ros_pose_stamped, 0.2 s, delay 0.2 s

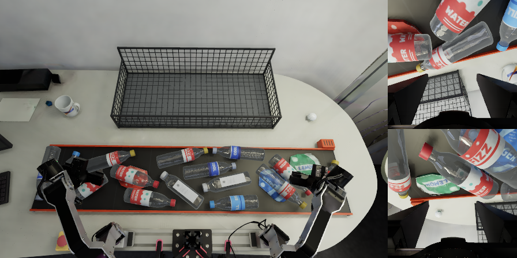R 230 -455 166, 51 -17 -85, 23 97 -6, 81. L 252 406 179, 59 -4 -81, 23 96 12, 77. Camera 2 2 1048, 45 0 -90, 1 -100 1
right_pose: {position: {x: 0.2297, y: -0.4549, z: 0.1665}, orientation: {x: 0.103, y: 0.955, z: -0.058, w: 0.271}}
right_gripper: {position: 0.0809}
left_pose: {position: {x: 0.2520, y: 0.4061, z: 0.1794}, orientation: {x: 0.132, y: 0.942, z: 0.023, w: 0.307}}
left_gripper: {position: 0.0767}

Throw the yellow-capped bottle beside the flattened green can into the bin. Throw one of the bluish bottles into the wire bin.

right_pose: {position: {x: 0.2225, y: -0.5145, z: 0.1496}, orientation: {x: 0.165, y: 0.973, z: -0.033, w: 0.158}}
right_gripper: {position: 0.0797}
left_pose: {position: {x: 0.2535, y: 0.4729, z: 0.1580}, orientation: {x: 0.116, y: 0.976, z: 0.012, w: 0.182}}
left_gripper: {position: 0.0760}
